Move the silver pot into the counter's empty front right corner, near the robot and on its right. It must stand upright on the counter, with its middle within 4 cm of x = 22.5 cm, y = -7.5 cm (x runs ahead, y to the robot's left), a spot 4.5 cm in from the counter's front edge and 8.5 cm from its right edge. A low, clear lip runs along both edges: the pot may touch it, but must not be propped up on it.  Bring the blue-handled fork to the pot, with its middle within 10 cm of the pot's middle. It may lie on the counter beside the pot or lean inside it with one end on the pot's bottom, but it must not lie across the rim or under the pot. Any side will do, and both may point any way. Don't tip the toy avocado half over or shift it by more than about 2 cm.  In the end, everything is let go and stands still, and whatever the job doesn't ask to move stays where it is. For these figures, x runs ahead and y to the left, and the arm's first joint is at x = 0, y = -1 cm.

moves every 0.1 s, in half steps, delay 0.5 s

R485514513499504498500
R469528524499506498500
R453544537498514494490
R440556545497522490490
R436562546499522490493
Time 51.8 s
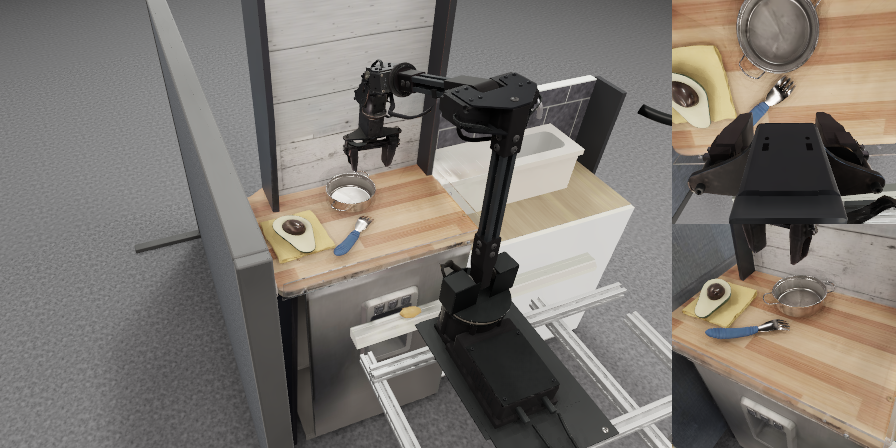C541 R512637447497600502404498471051

R440562543499522490500
R448560534498516492500
R456556528496512493500
R472548517498506494500
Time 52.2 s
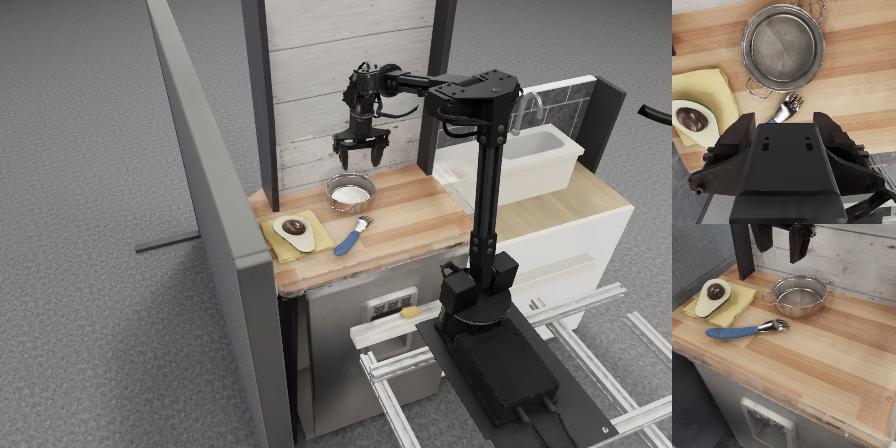C541 R506641453499600502402499481045

R485544505
R491528498
R494512500
R492504500
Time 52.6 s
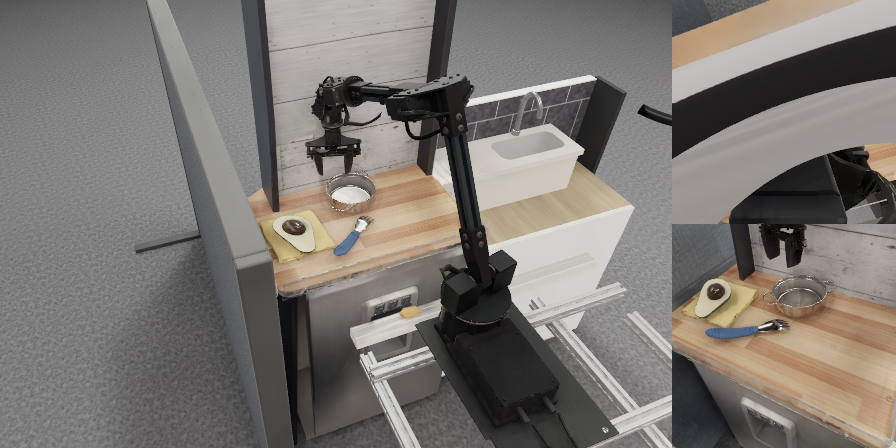C541 R495652463504600502400504497040

R496504499
R494504500
R494506500
R496506499
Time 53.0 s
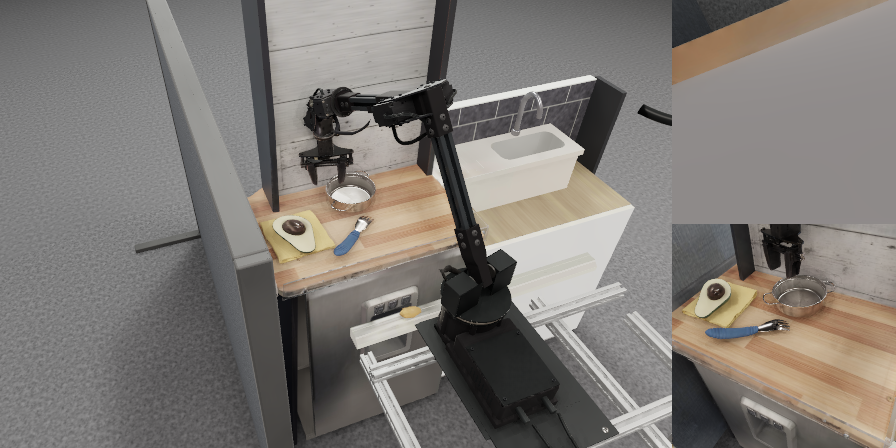C541 R493658464507600499400507498040

hold
hold
hold
R507514494
R515532487
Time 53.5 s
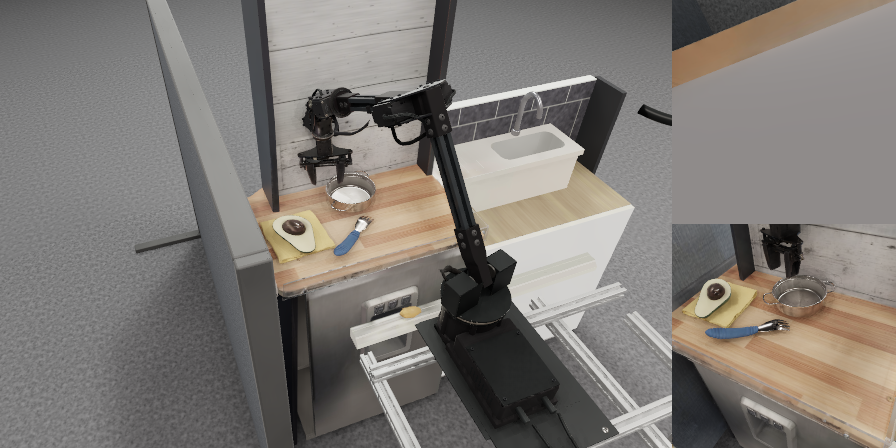C541 R493658464507600500400507498040

R516542483
R512546486
R510538491
R507532496
R503516497498502499460
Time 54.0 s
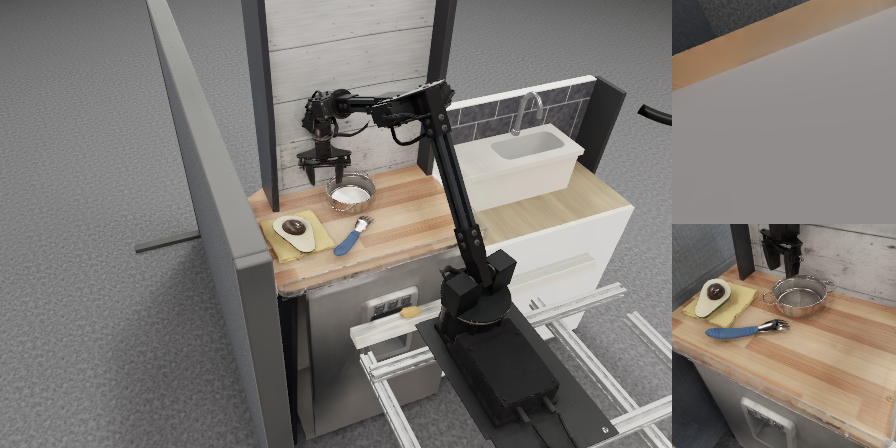C541 R493660464506600501400506498040

R503506497498502499460
R504502499500502500475
R503504497498504501492
R502512491494504502494
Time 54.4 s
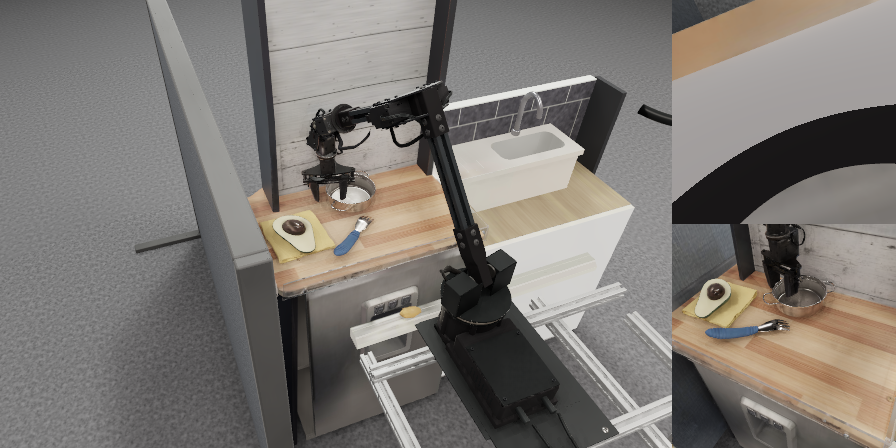C541 R494667463506600501400506498040

R502510493496504501494
R500508494496502501494
R498486499
R497464505
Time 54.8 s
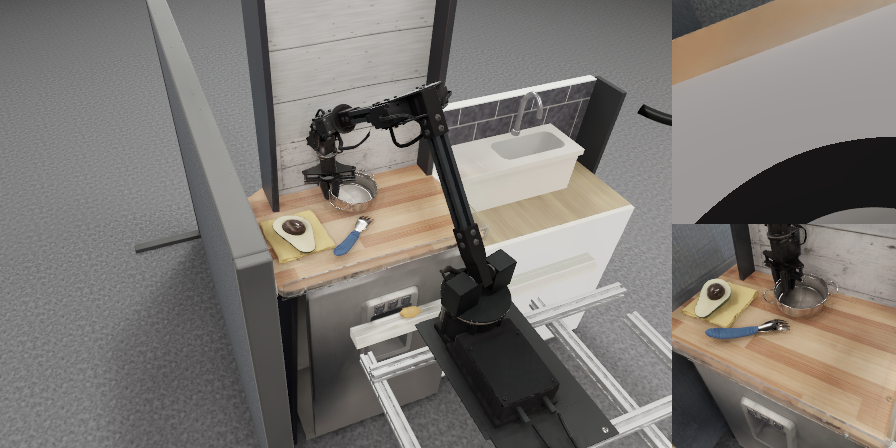C541 R495667464507600504400508496006

R493446511
R492432515
R494448514
R499470511
R500476508
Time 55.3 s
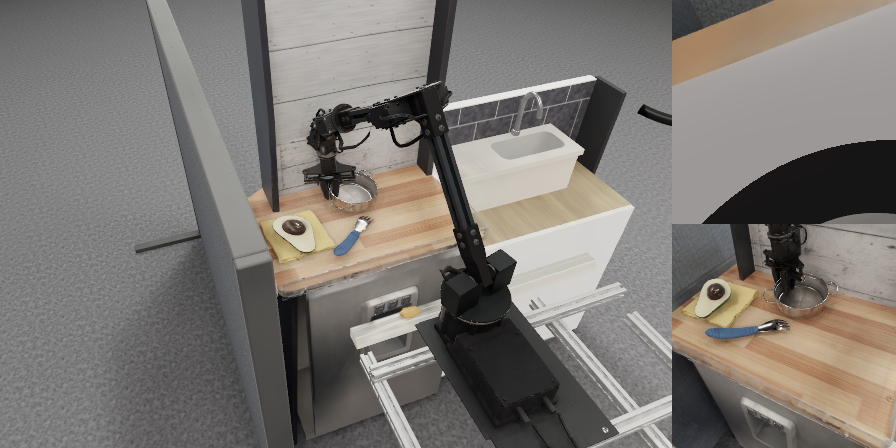C541 R495667463507600502400507498006

R502476506
R502476508
R500478506
R498482507
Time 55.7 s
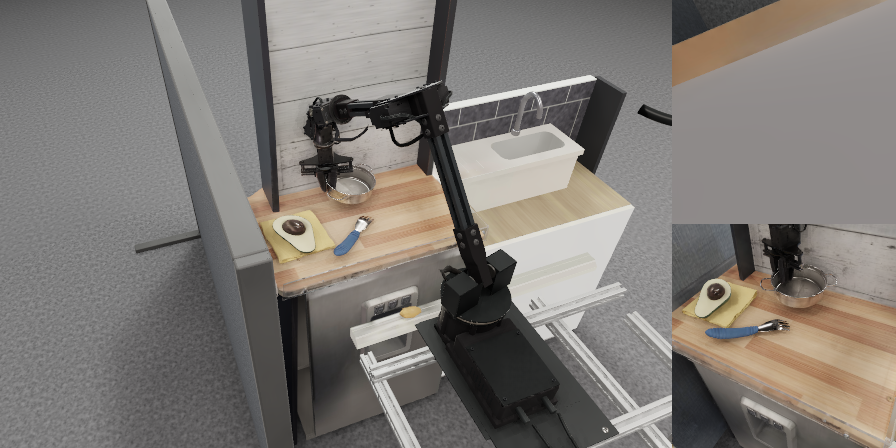C541 R494662464508600498400508499006

R501490504
R502496499
hold
hold
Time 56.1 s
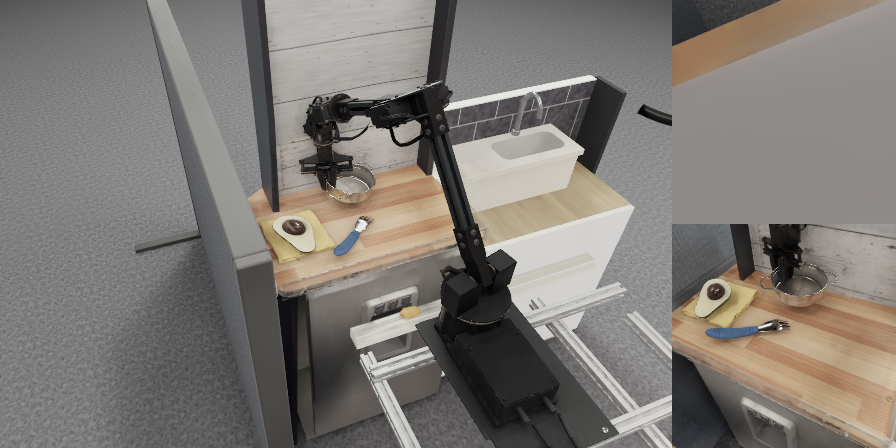C541 R493661464507600499400507499006

hold
hold
R527498486500502500495
R554494471
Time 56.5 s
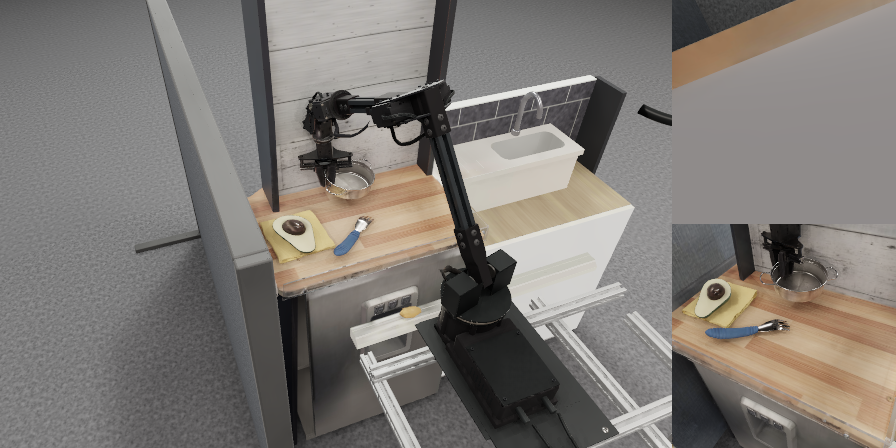C541 R493659464507600500400507499006

R572492462502508499495
R583496463502514501495
R589502461502514501495
R589504461502516501495
R586510458502514499495
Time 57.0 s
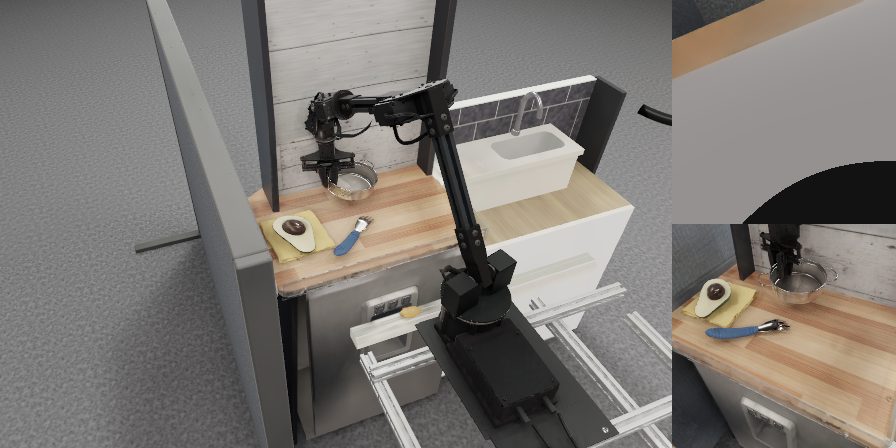C541 R496659461508600498400508498006

R584514460502514499495
R572530468502510499495
R557542475502508499495
R531542485
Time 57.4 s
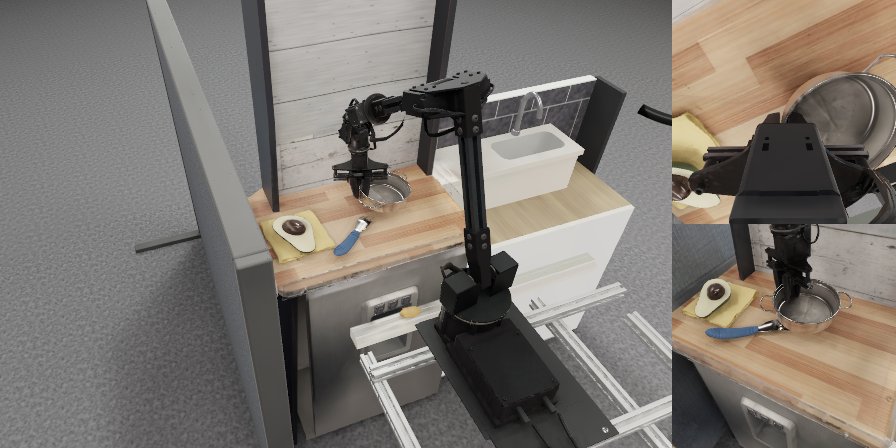C541 R511659453507600498400507507006

R512538497
R503526503
R505518496
R504508499
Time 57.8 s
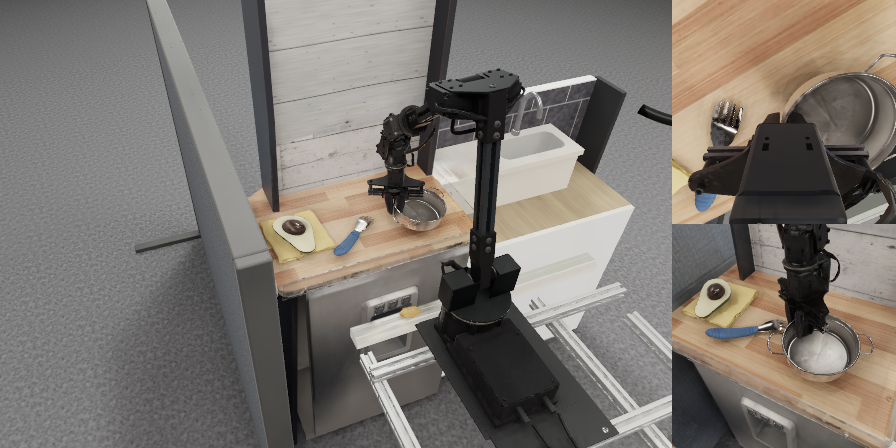C541 R526663445507600498401507515006

R504508499
R504510499
R504510499
R504508499
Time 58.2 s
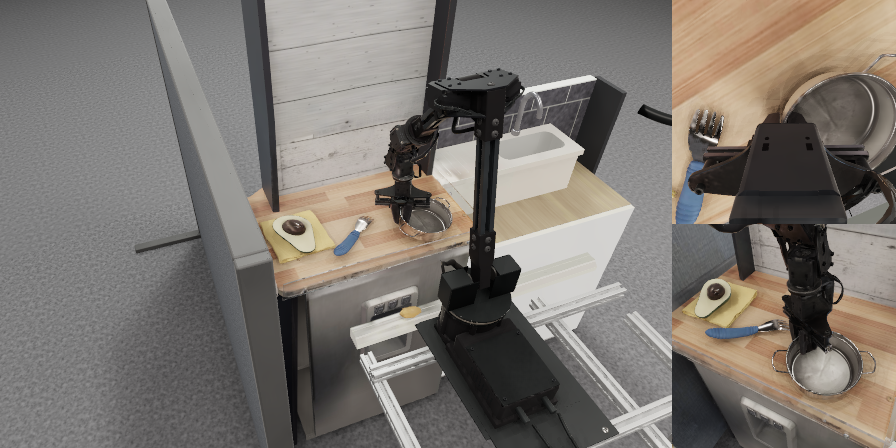C541 R528667445506600500402506516006

R503508497
R502506499
R502506499
R499504498
R499504498
hold
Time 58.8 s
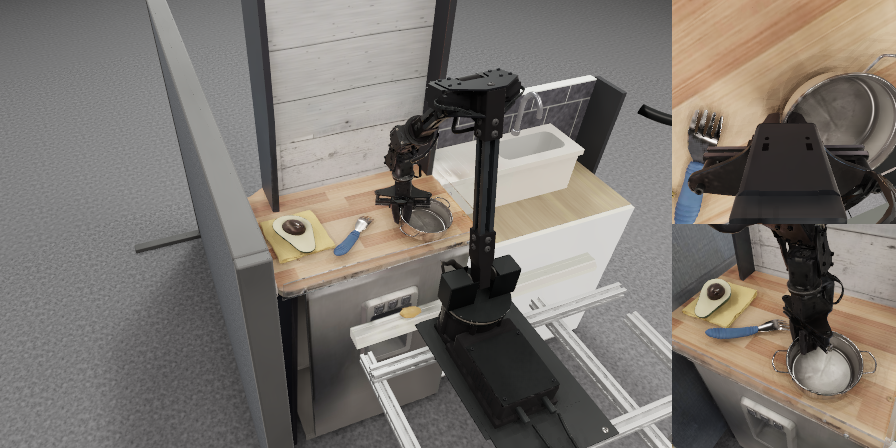C541 R528667445507600500401507516006

R502502499500500500519
R502502499500500500519
R501500498498500499513
R497490503
R497490503
R497492503
R499496502
R498472501
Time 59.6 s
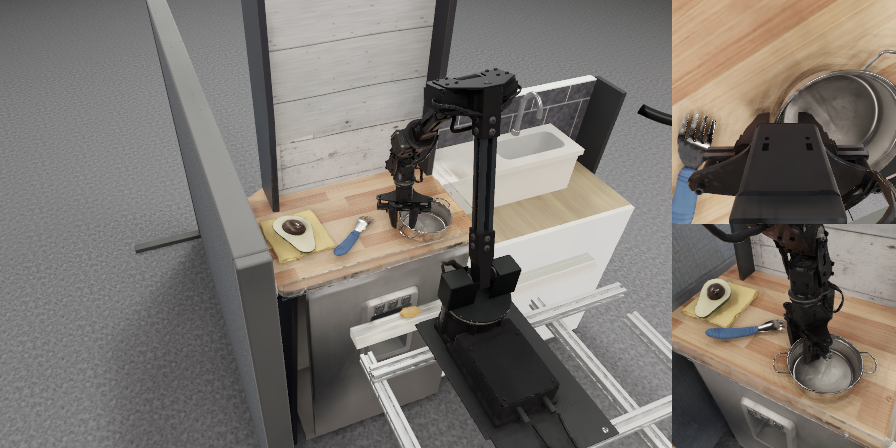C541 R529669444507600499402507516023

R498444501
R467438487504520505514
R435448469506540507514
R415470454504546507515
R405486447505546509509
R416500450502538508505
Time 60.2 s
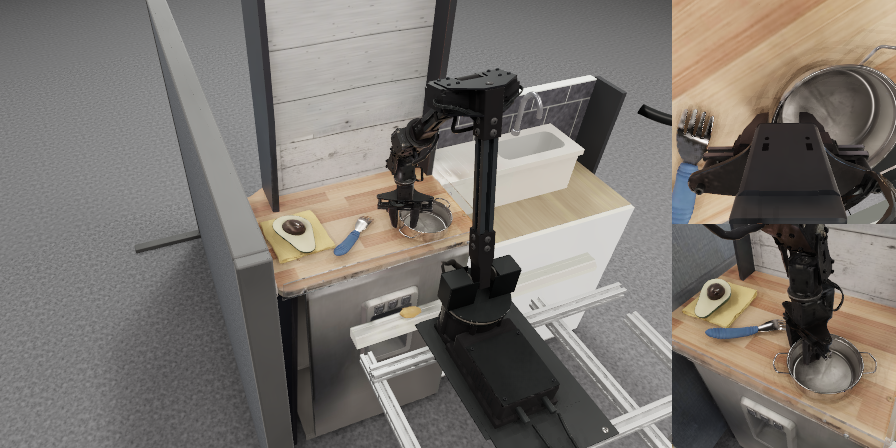C541 R529667443508600497402508516024

R426508455502528506500
R454520470501516504500
R473532481
R488522489
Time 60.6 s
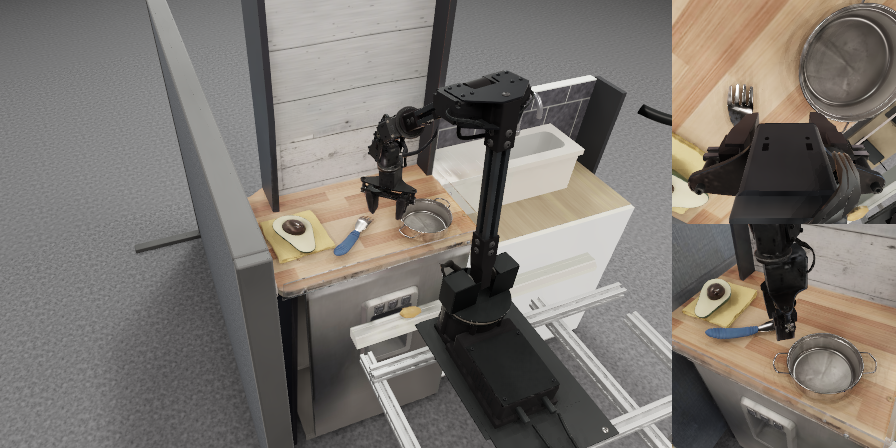C541 R518658439503600500411503546043

R496512493
R497504497
R499506496
R496504495
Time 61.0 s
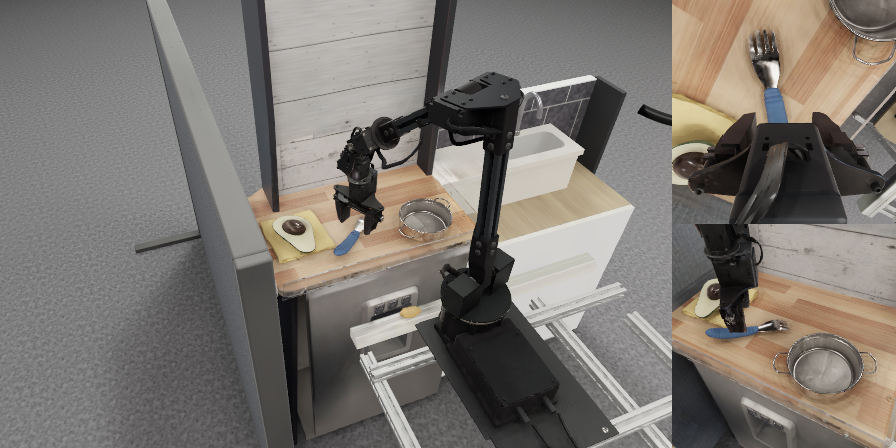C541 R505660432499600502421498561046

R496504495
R499504496
hold
hold
hold
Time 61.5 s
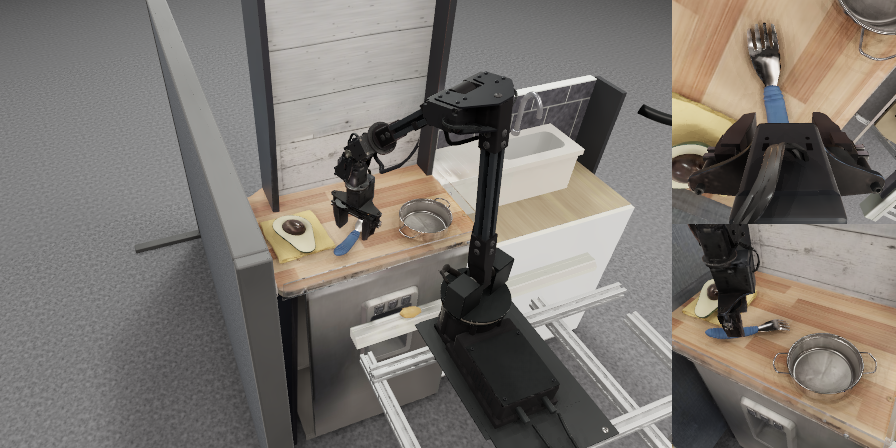C541 R505661432500600502421499561046

hold
R505520496500502500506
R510538493498502501506
R508540493
R506534498
R502518501500500500460
R504506501499500498460
R502500501500500500463
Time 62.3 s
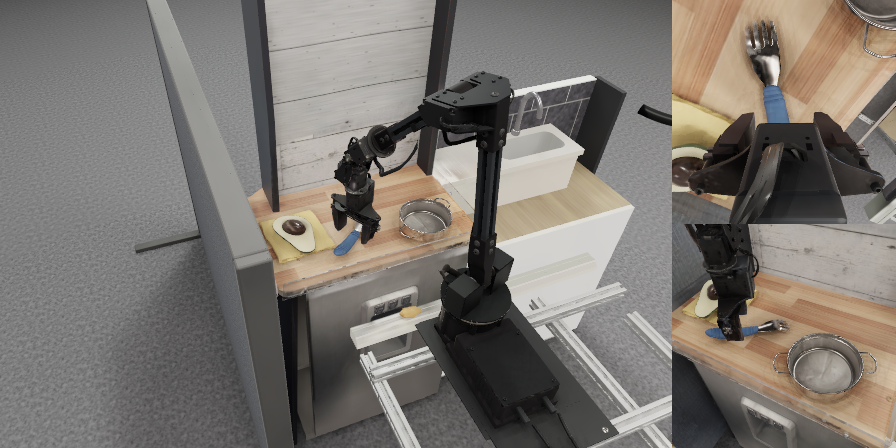C541 R505664431499600502422498562049

R501500502500500500479
R501500502500500500479
R501500502500498500479
R501482504
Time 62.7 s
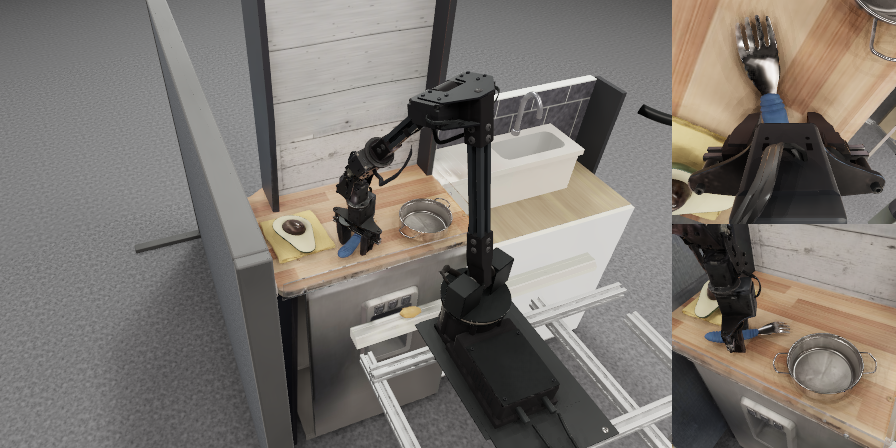C541 R506669430499600500422499563029

R500466506
R497452509
R492442515
R495460512
R498480507
R500488506
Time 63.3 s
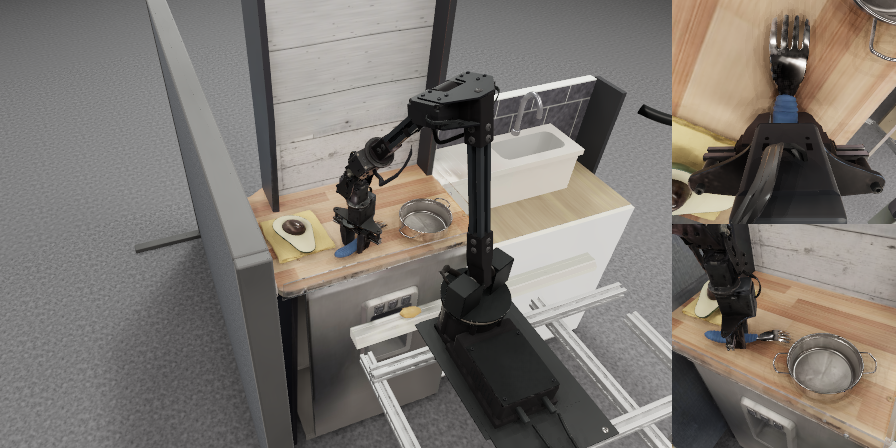C541 R506669430500600499422501563021

R499490504
R499490504
R499490504
R499492504
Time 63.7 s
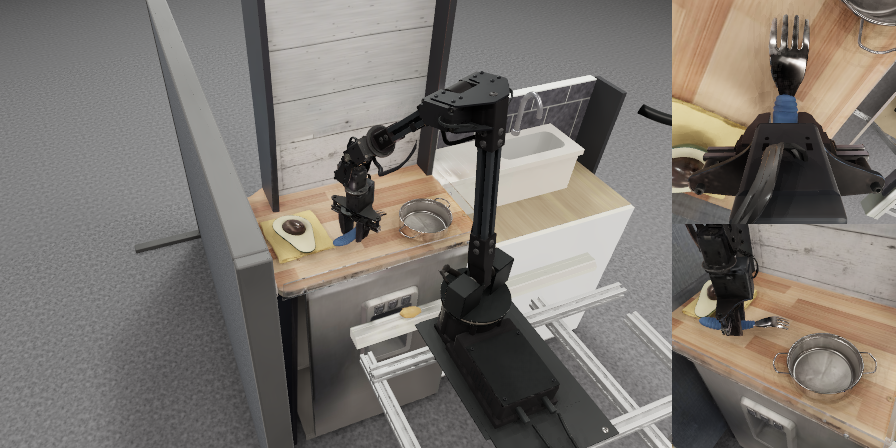C541 R505663430500600499422501563021

R501496502
hold
hold
hold
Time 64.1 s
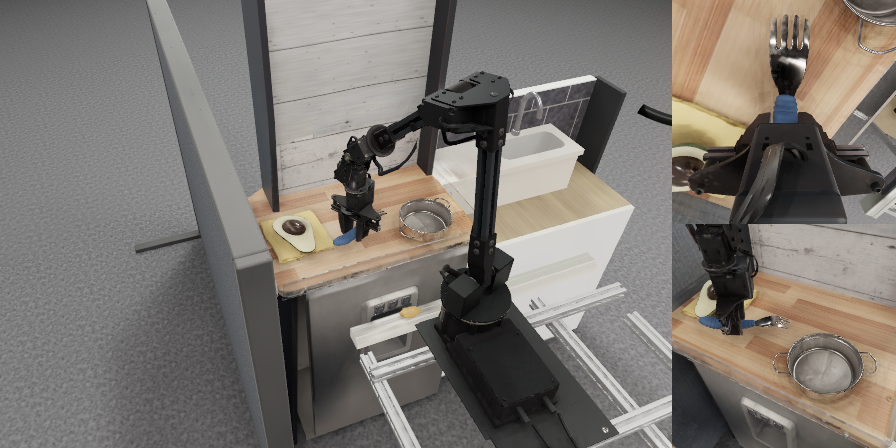C541 R505662430500600499422501562021

R517496516500496500490
R534494530500490500490
R549504544502486499490
R555516551502482499490
R541536538500488500490
R526550524500492500490
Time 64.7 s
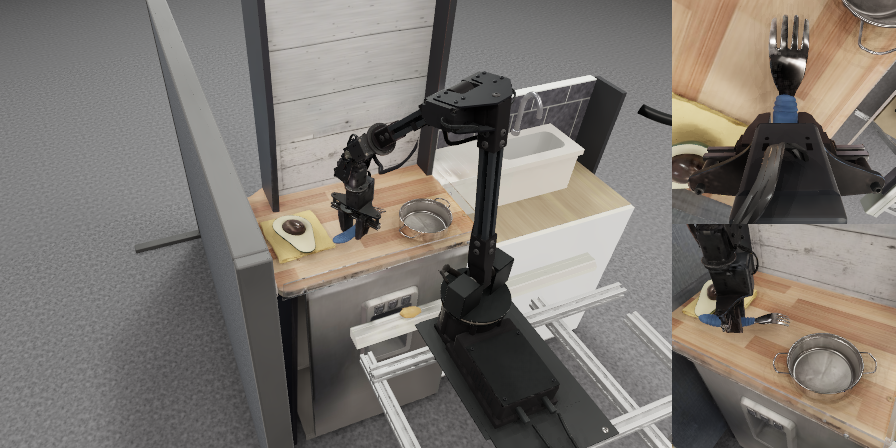C541 R505661431500600499421500561021

R513548509
R504540501
R501526498
R501514498
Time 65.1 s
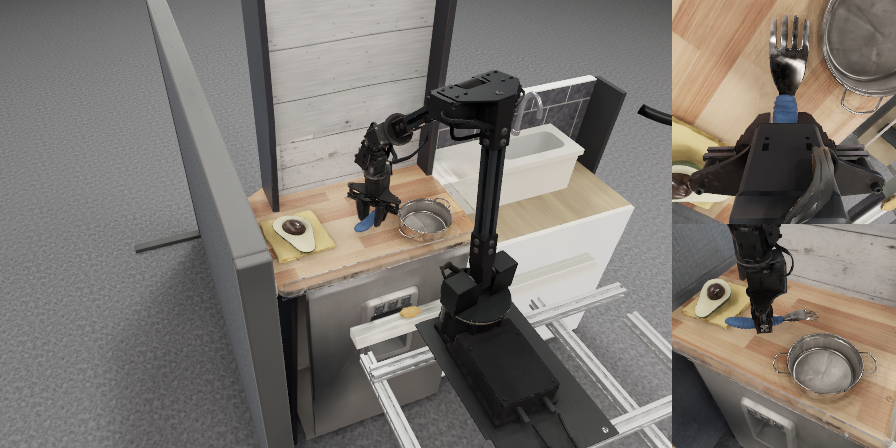C541 R514661439499600500414499551021

R501508498
R501510496
R501510498
R499508498
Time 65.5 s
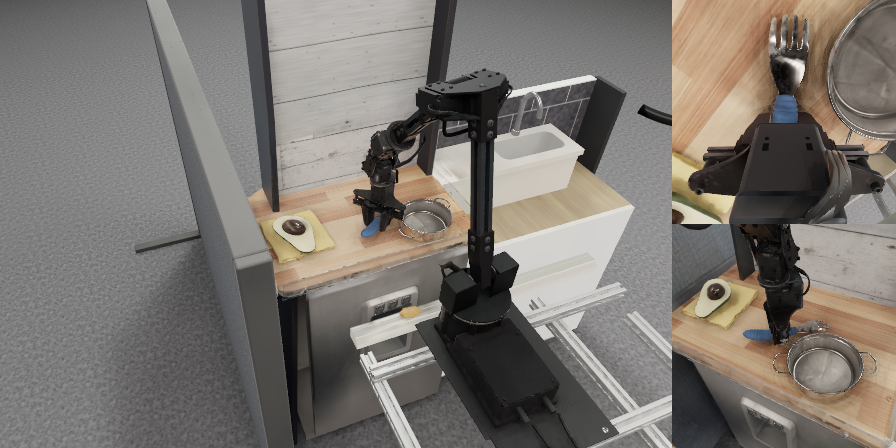C541 R516668442499600501412498548021

R501506498
R501504498
hold
hold
hold
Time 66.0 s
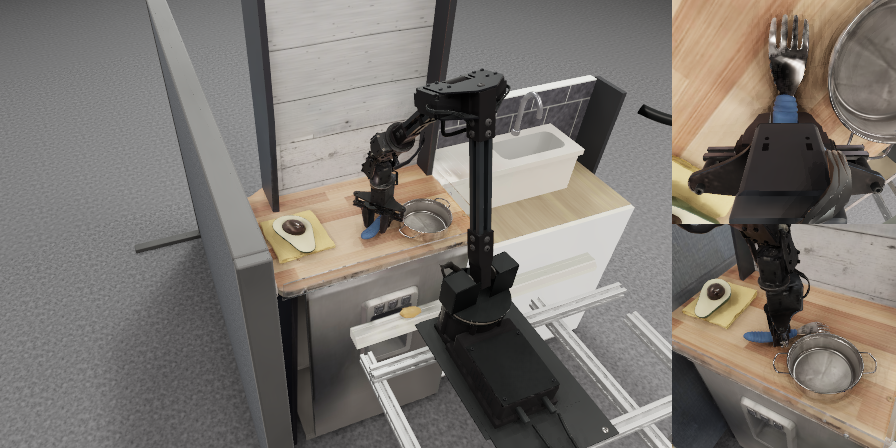C541 R516669442499600501412499548021

hold
R500500500500500500514
R500502500499500498510
R500500500500500500508
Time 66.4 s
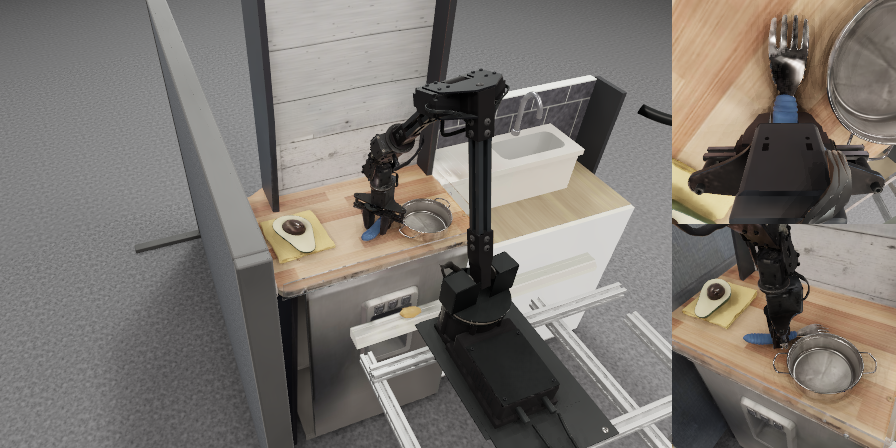C541 R516669442499600501412499548021

hold
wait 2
R500476500
R500454500
R498426501500500500509
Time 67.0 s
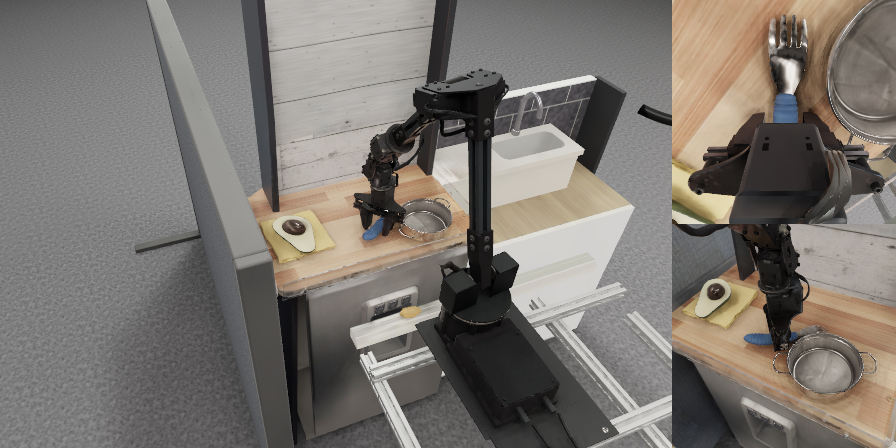C541 R516669442499600501412499548031

R495404504502500501509
R480406510505500503516
R469420514505500503512
R458452513502500501506
R451476510
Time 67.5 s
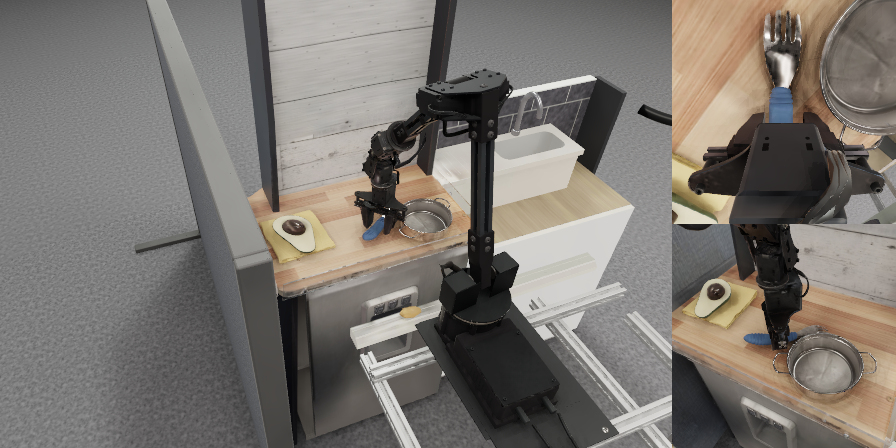C541 R517666440500600498412501548033

R467490501
R489496497
R499498496
hold
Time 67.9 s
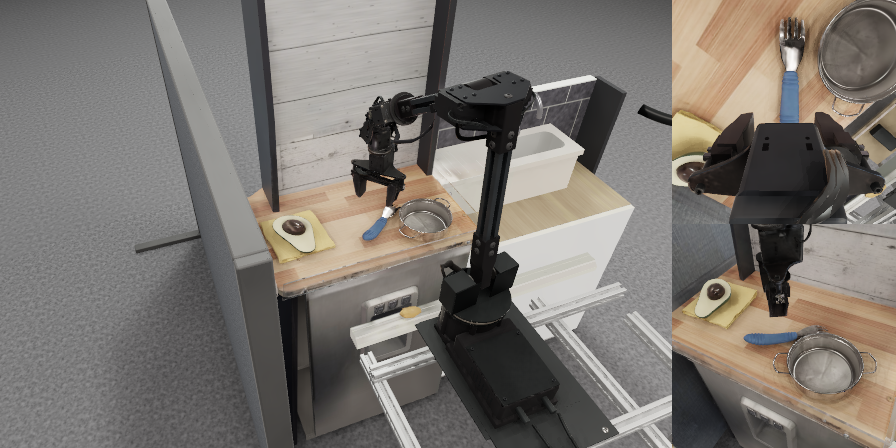C541 R514650443499600499413500549050

R497498497
hold
hold
hold
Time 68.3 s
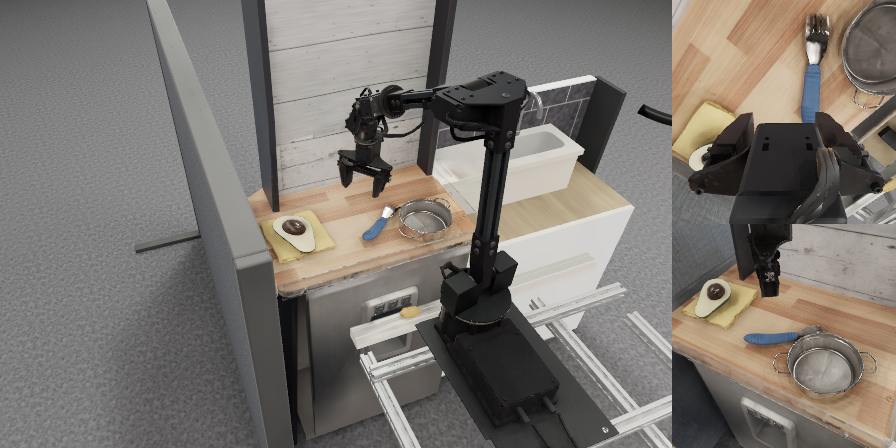C541 R509647444498600502412498548050

hold
hold
hold
hold
hold
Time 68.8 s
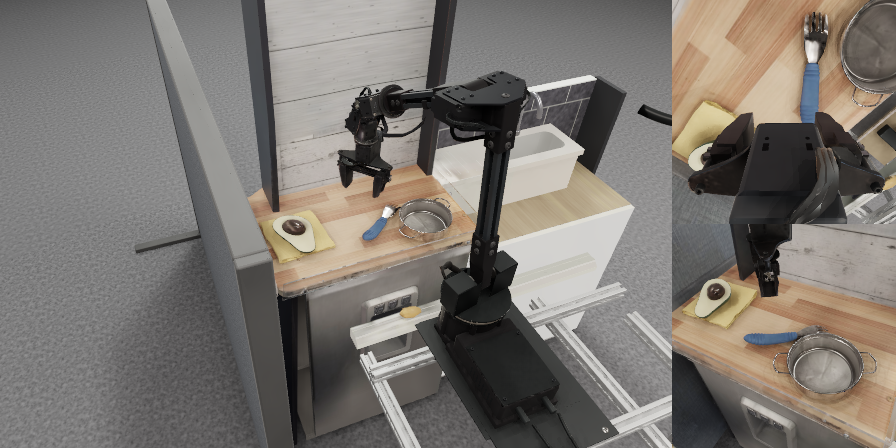C541 R509647444499600501412498548050

hold
hold
hold
hold
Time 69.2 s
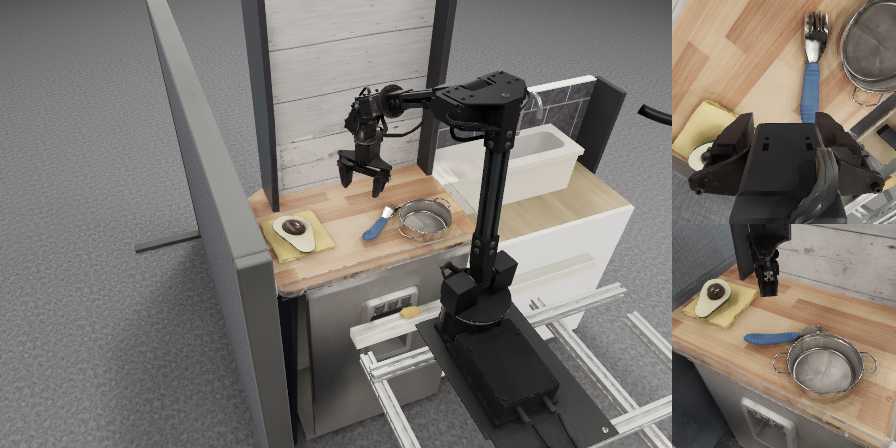C541 R509647444499600501412498548050

hold
hold
hold
hold
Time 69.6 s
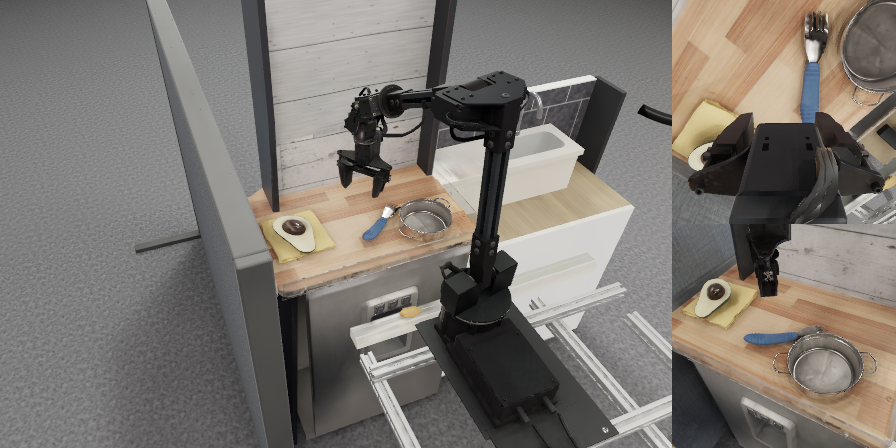C541 R509647444499600501412498548050

done
